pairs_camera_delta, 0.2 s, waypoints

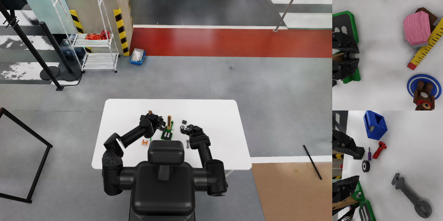R 149 141 1507, -37 -12 92, -86 41 -29, 47. L -16 140 1527, 32 34 88, 27 -93 26, 14. Camera 1384, 1 -54 -84

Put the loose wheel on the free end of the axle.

R: position x=-4 y=+0 z=+12 rotation rx=+0.3 ry=-0.5 rz=-0.8 grip=+1 | L: position x=+0 y=+0 z=+0 rotation rx=-0.3 ry=-0.3 rz=+0.2 grip=-14
